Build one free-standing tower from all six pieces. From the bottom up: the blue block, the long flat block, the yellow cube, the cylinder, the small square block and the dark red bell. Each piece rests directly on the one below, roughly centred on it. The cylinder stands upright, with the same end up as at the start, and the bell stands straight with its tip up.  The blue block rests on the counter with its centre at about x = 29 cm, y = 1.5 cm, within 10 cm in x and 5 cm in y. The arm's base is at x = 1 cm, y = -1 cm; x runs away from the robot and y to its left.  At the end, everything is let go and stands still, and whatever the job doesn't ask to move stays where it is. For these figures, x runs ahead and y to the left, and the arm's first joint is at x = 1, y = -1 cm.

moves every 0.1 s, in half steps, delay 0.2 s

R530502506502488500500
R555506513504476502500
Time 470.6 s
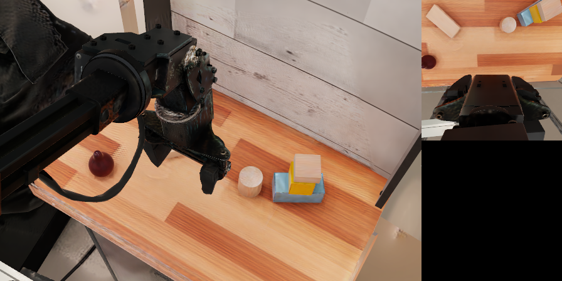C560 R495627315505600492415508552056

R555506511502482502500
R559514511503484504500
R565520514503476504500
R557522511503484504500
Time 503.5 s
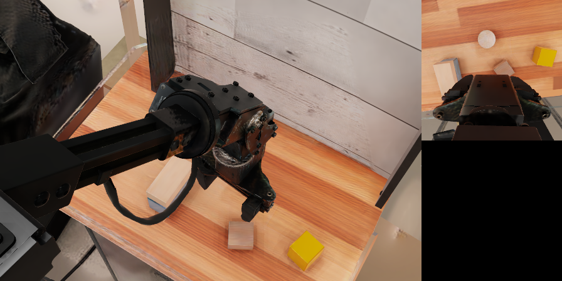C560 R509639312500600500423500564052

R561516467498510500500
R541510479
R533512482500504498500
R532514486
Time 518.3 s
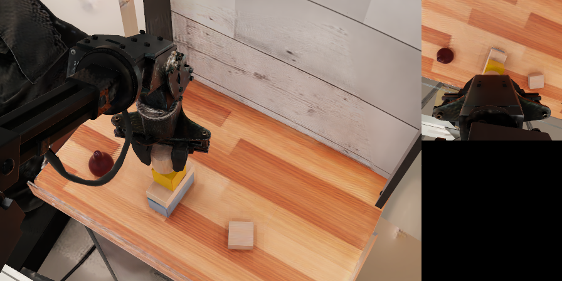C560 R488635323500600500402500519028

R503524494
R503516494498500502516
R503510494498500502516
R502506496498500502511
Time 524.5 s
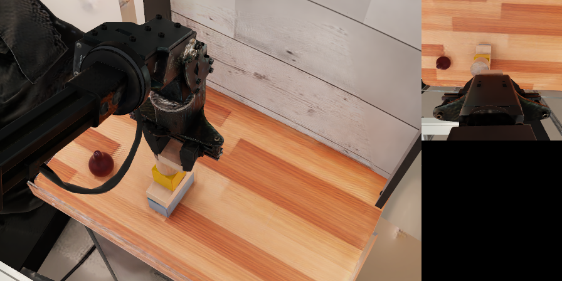C560 R491626320499600500413499549028

R489504511
R489504511500504498490
R489502509
R493500505
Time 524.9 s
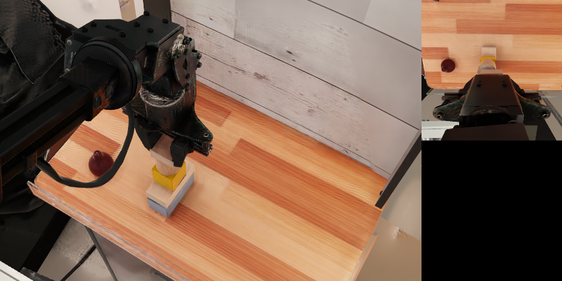C560 R489627322499600499414500552028

R498500504
hold
hold
R502510502
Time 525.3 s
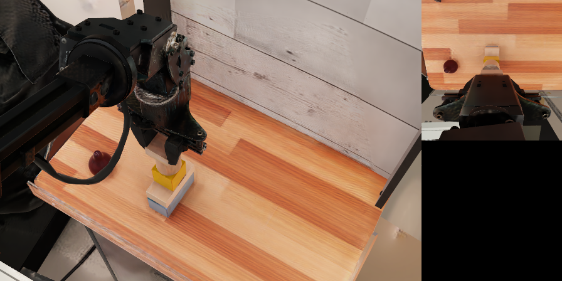C560 R488628322499600499414500552028

R502520502
R500518502
R498514498
R500506498500502498516
R500502498500502498516
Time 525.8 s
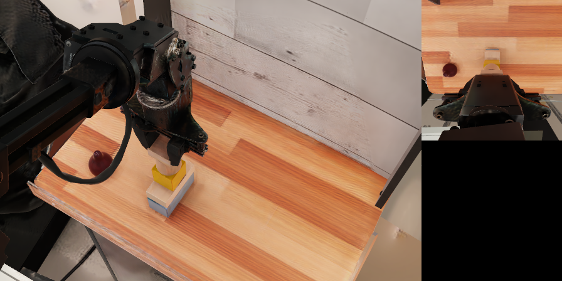C560 R489630323500600501414500552028

R498502498498500500511
hold
hold
hold
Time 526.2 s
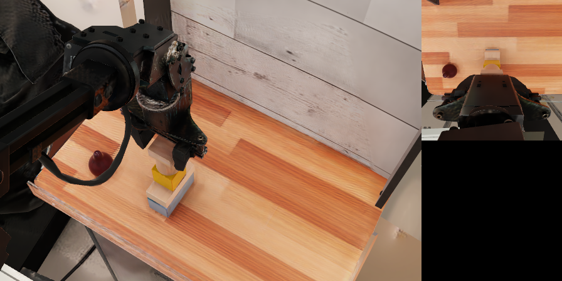C560 R488631323500600501415500553042

hold
R500478500500500498509
R500454500500500498509
R490430503498486500506
R481408510502474498500
R455446519504470499500
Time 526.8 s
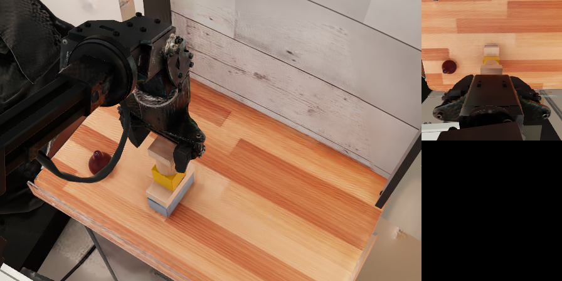C560 R488625323499600497415501552051

R438486525504472499500
R443506519502476500500
R450524516502476500500
R454544516502478500500
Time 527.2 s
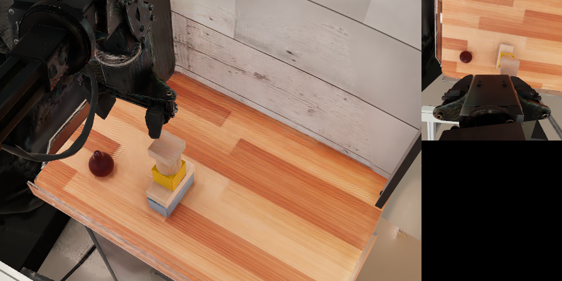C560 R478618326501600499406501535052

R456548513498480502500
R463556509496478501500
R470560510500478502500
R471558504498480502500
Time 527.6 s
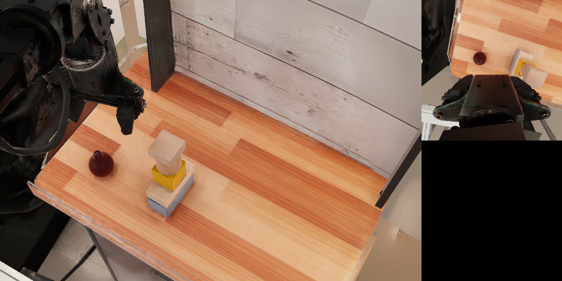C560 R472625329501600501403501524052

R482534502498486500500
R488530500498488500500
R492530501500488502500
R494532499498488502500
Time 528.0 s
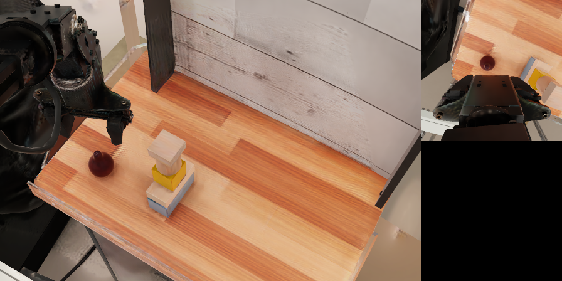C560 R468634331502600501401501514052

R496528500500490502500
R496522500500494502500
R496518500500494502500
R496516501500494502500
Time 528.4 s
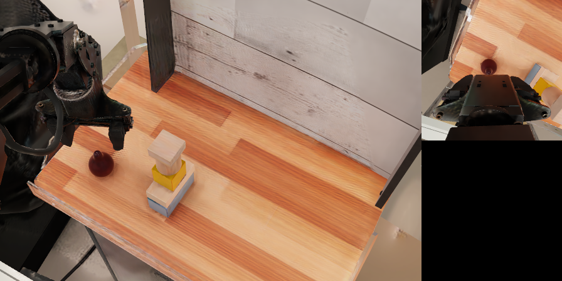C560 R467640331502600501400502507052

R494518499500494500500
R494518499500494502500
R496514500
R498506500
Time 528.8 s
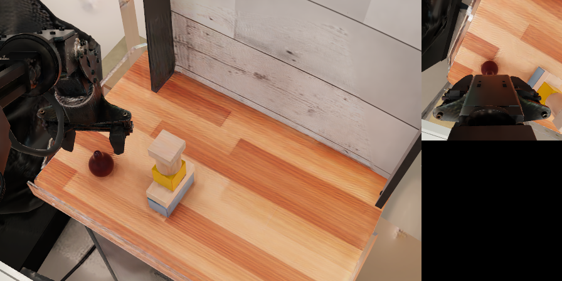C560 R467643331502600501400502504052

hold
hold
hold
R498520500
R498538500
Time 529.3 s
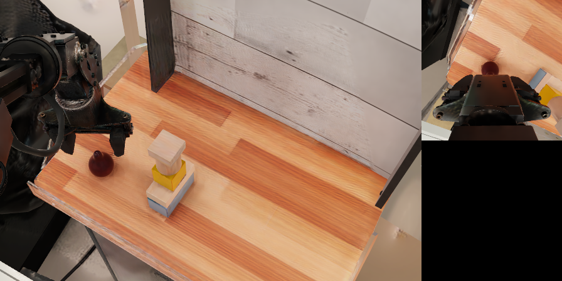C560 R467643331502600500400502503052

R499554496
R499556496
R499542496
R499528494
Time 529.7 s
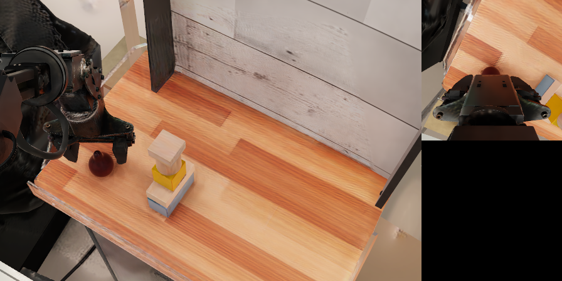C560 R466652332501600502400501503052

R498514500498498500470
R498506500498500500470
R498502498500498500482
R500500500500500500492
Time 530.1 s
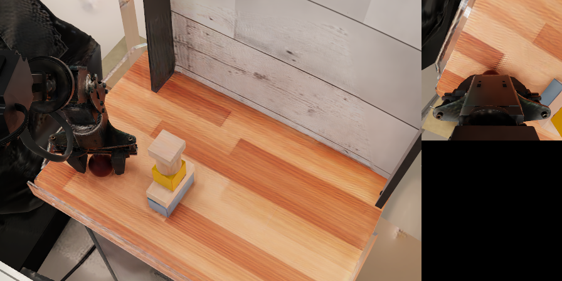C560 R466656331501600500400501503031

R500500500500500500492
R500498500500498500492
R500478500
R500456500
R502426498
R504400502
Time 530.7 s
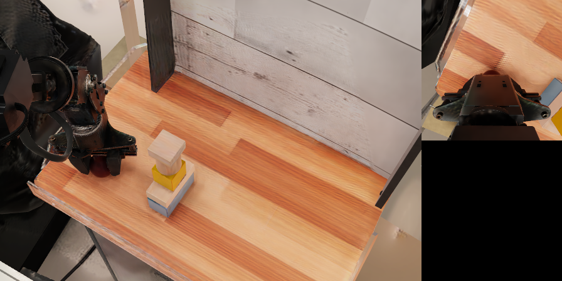C560 R466655331501600499400501502030

R511390505506500501490
R520392502
R537398497
R552404490506502499490
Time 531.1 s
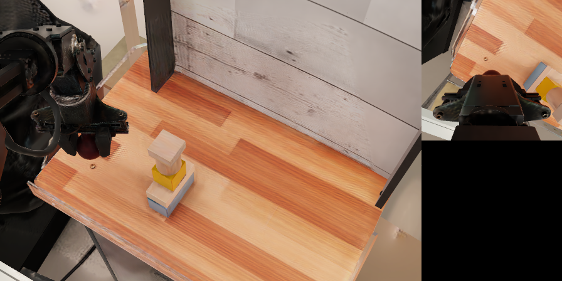C560 R466635329500600497400500501030

R565430484504504499490
R567454482502504496490
R563468482
R542478487
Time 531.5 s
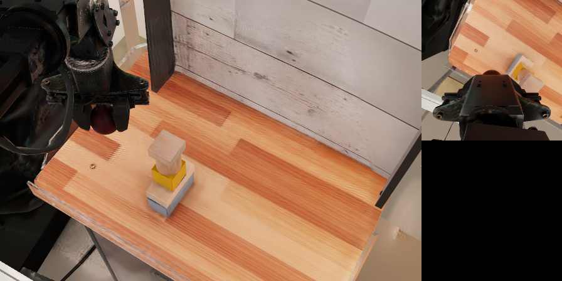C560 R476623327499600498400499501030

R533494490
R532504488
R532506490
R529508492
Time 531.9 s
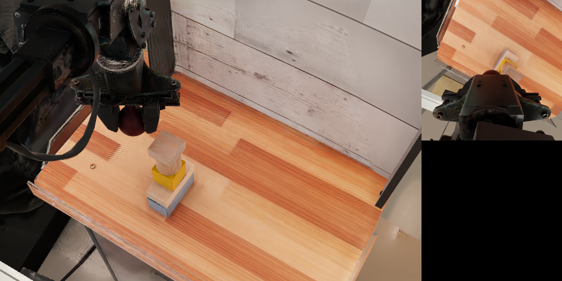C560 R482621325499600499400499501030

R523508493
R519506492
R519506492
R521506493
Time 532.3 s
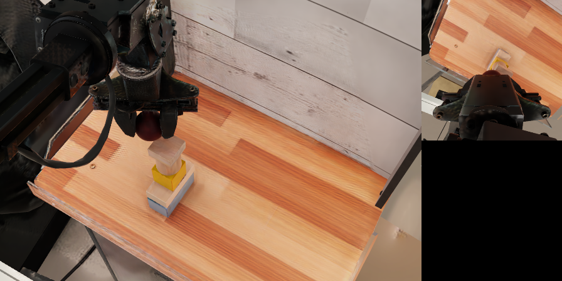C560 R486622325500600500400500502030

R521508495
R517506494
R509502495
R506500497
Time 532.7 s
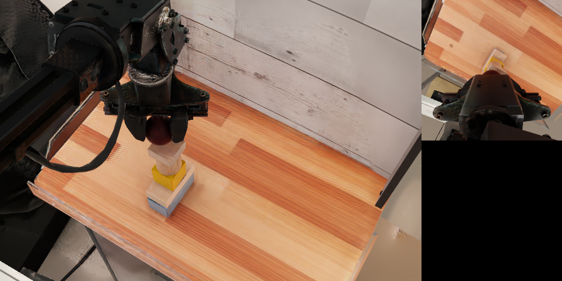C560 R488623324500600500400500502030

R506500499
R506500499
R506500497
R506500499
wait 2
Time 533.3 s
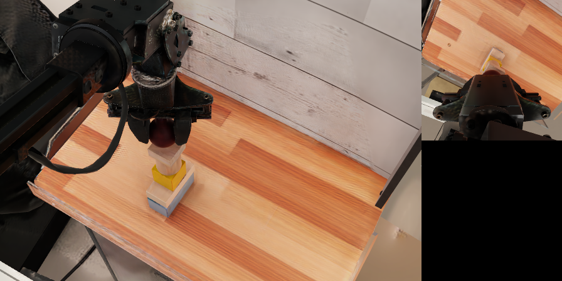C560 R489623324500600500400500502030

hold
R500508498
R500516496
R499518496
R500512498
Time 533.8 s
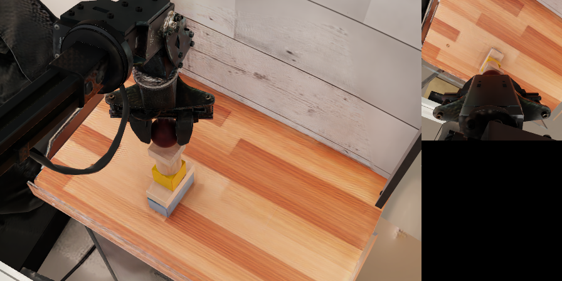C560 R489624324501600501400501502030

R500504500500500502516
R500502498500500500516
R498502500500500500512
hold
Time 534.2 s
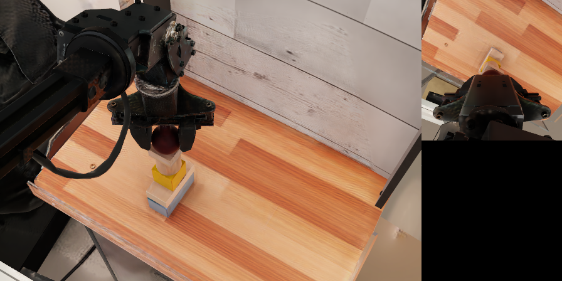C560 R489626323501600500400501502044

hold
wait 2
R498476500500500502506
R500450500502500500506
R495436493
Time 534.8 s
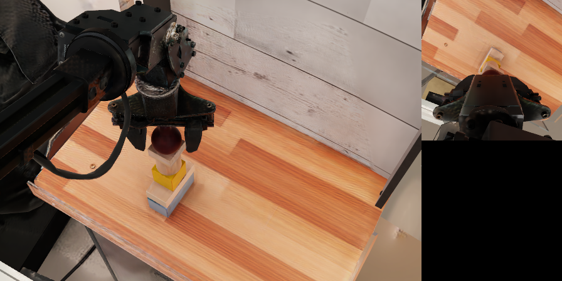C560 R489626323500600499400500502048

R493428491
R482428469
R468430450
R478452465
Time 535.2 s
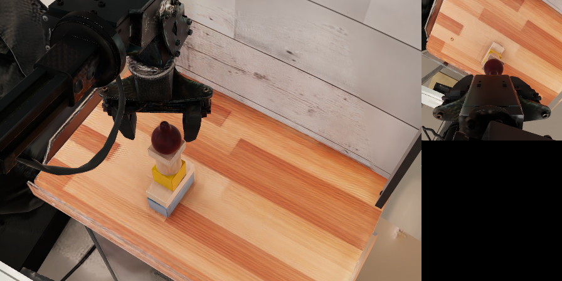C560 R488616321500600498400500502051

R490480487
R497496494
R497498496
R497498496
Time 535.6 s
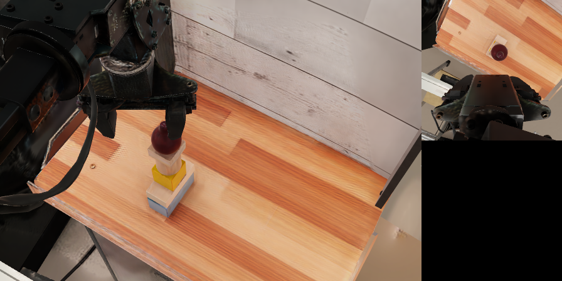C560 R485608316501600502400501501051

R497498496
hold
hold
hold
hold
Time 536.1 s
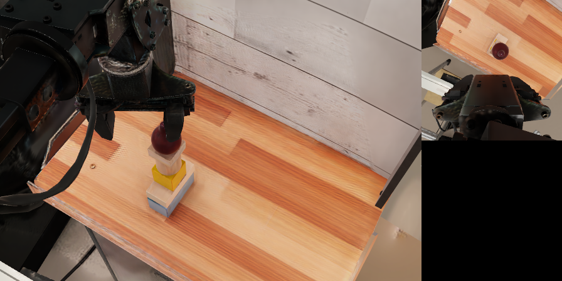C560 R485608316501600501400501501051

hold
hold
hold
hold
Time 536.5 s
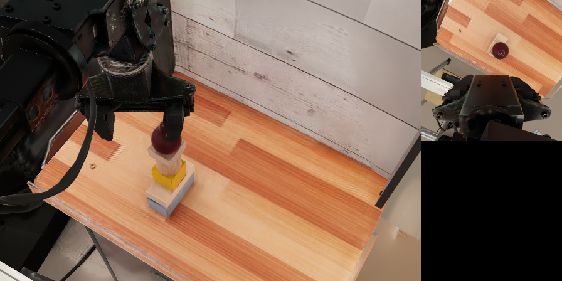C560 R485608316501600501400501501051

hold
hold
hold
hold
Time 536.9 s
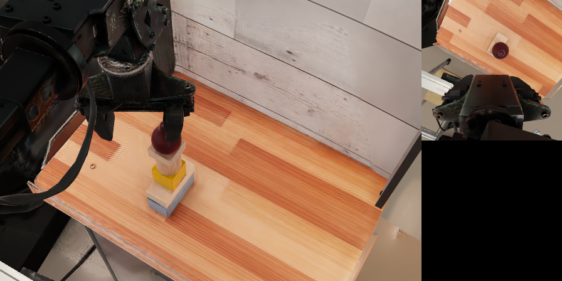C560 R485608316501600501400501501051

hold
hold
hold
hold
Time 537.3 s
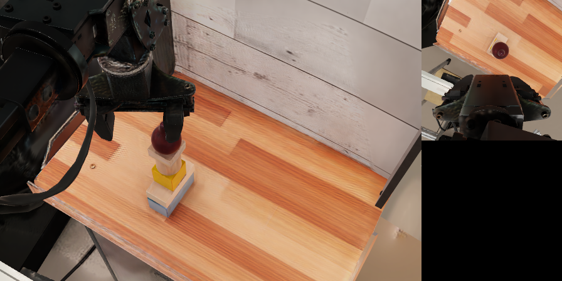C560 R485608316501600501400501501051

done
